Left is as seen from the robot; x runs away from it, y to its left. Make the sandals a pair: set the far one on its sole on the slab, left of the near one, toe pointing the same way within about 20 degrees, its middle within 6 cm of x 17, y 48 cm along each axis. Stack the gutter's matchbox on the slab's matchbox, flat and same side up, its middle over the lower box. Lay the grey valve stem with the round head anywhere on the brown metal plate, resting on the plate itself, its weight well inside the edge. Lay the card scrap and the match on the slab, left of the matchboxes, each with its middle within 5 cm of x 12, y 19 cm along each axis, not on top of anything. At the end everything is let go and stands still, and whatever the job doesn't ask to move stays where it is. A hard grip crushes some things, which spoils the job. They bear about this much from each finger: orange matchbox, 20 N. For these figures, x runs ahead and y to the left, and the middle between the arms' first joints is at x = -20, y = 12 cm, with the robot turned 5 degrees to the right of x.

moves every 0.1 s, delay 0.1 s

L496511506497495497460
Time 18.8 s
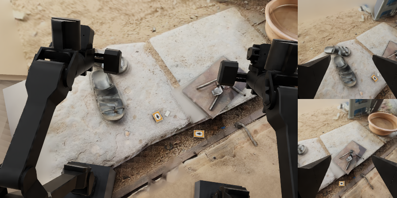C564 R572637337511568573599499486086 L462637352513567573598500482087

L491521513493489494460
L484535521488481489460
L481543526486477486481
L479549530484474485500
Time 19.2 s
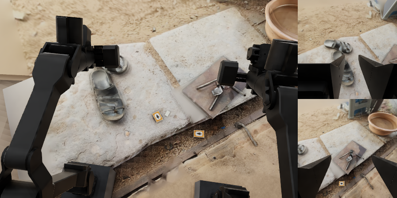C564 R572637337511568573599499486086 L457650359507576564599486506031

L479550531484473484500
L479550531484473484500
L479551531483473484500
L480550531483473484500
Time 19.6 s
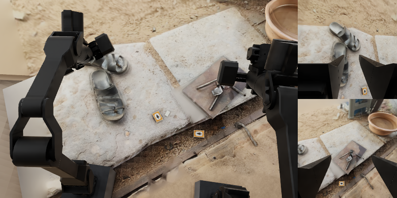C564 R572637337511568573599499486086 L448670370502589546584473547030

L480551531483473484500
L479551531483473484500
L480550531484473484500
L481548529484474485500
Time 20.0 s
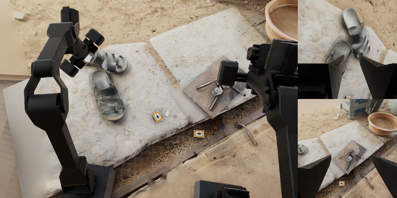C564 R572637337511568573599499486086 L440691382508596525554474580030

L482545528485476486500
L486534522489481489500
L490526516492486492500
L495512509496493496500
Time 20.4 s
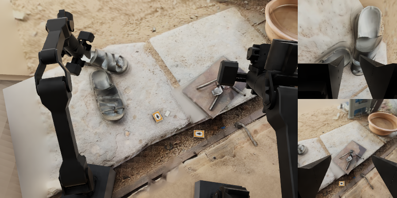C564 R572637337511568573599499486086 L435707391518598512525484595030

L499503504
hold
hold
hold
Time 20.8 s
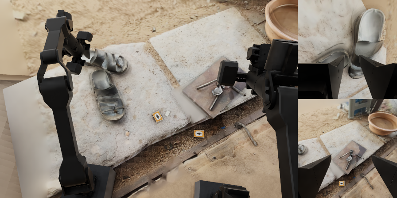C564 R572637337511568573599499486086 L435708392519598511523485596030

hold
L501508505501500498500
L502516510502500495500
L503518509502501495500
L503515507502501497500
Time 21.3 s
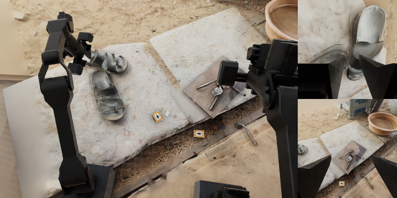C564 R572637337511568573599499486086 L435712394524596512522482596030

L503513504
L503512503
L503512502
L502511502
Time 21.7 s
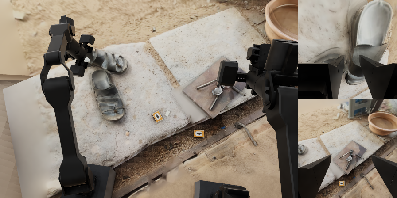C564 R572637337511568573599499486086 L436717395524596513523481595030

L502506501500500500470
L501503500500500500470
L500500500500500500484
hold
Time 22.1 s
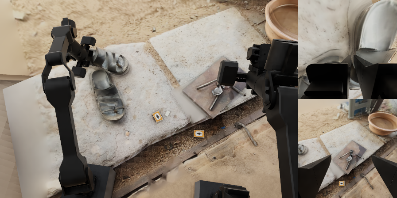C564 R572637337511568573599499486086 L437719395524596513523481595004

hold
hold
L500489498
L501478497
L501467494
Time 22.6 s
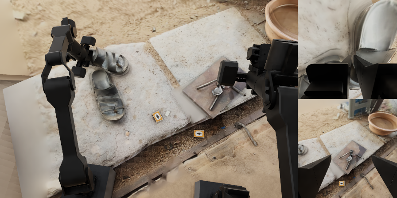C564 R572637337511568573599499486086 L437716394525596512523482596004

L501460494
L501466493
L500473494
L500487496
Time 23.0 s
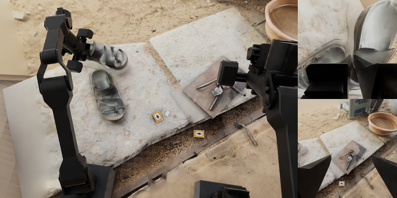C564 R572637337511568573599499486086 L437703393524596513523481596004

L500495499
hold
hold
hold
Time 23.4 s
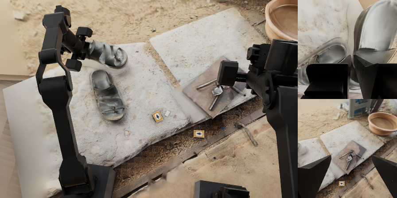C564 R572637337511568573599499486086 L437702392524596513523481596004

hold
L492496490499505500496
L485494480498510501496
L473491465497518502496
L467490457497523503496
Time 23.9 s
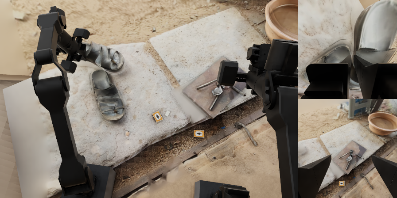C564 R572637337511568573599499486086 L433700387525596509532483593004

L462497451496528504496
L460505449496531505496
L462515451496533506496
L463522453496535506496
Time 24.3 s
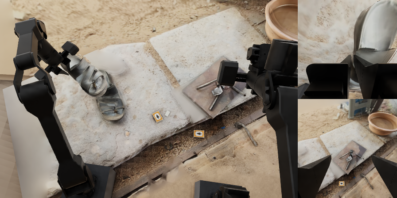C564 R572637337511568573599499486086 L416699365521598494570489570004

L471530464497525505496
L479534473498515502496
L488533485499506501496
L494530493
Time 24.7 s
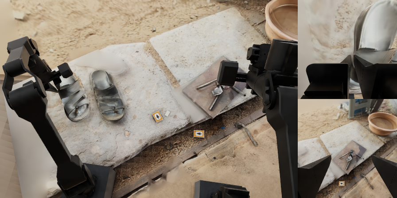C564 R572637337511568573599499486086 L406712354515598488586493550004

L498523497
L500516499
L500507500
L501503500
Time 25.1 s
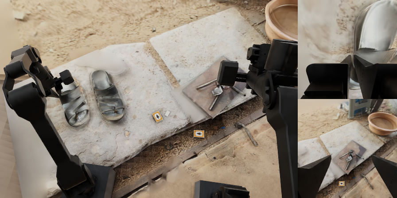C564 R572637337511568573599499486086 L405718354515598488586493550004

L500500499499500500520
L500500499499500500520
L500500500500500500517
hold
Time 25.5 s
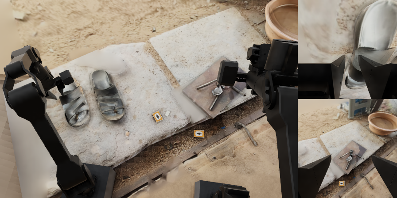C564 R572637337511568573599499486086 L406718353515598487586493550024

hold
hold
hold
R492512500497502501460 L498491505501500501500
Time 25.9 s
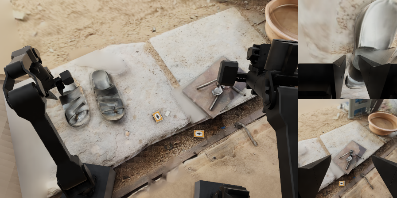C564 R572637337511568573599499486086 L406718353515598487586493550024

R484525500493504503460 L496481510502500502500
R473542500488506505460 L496469511506500505500
R467550499486508506474 L497463510508500507500
R463556499484508506495 L497453499509500508526
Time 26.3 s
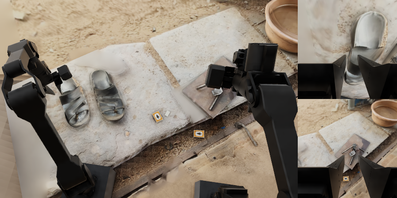C564 R562652337512578561598502479025 L404708357510599494587495549024

R463557499484509506500 L496445489510500509526
R463558499484509507500 L497448479509500508514
R462558499484509507500 L497454473508500507500
R463557499484509506500 L498466477506500505500
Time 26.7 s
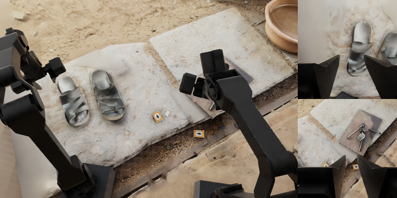C564 R547675336511591540594503466023 L403688351499600506587498549050

R461557499484508506500 L498475483504500504500
R461556499484508507500 L499488491
R461557500484509507500 L500497497
R463554500485509507500
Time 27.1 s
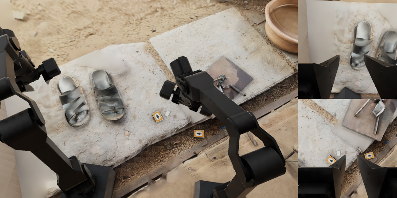C564 R534695335508598520590502456023 L403681346496599510587499549050

R464553500485508507500
R471541500488506505500
R478530500491505504500
R490514501496503502500
